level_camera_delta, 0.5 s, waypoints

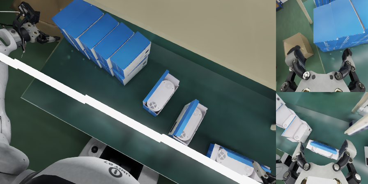R 444 610 -105, 4 58 81, 100 4 -8, 120. L -394 702 454, 58 50 64, 66 18 -73, 120. Camera 918, 0 98 21, 100 0 0

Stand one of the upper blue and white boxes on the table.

L503514509498502502500
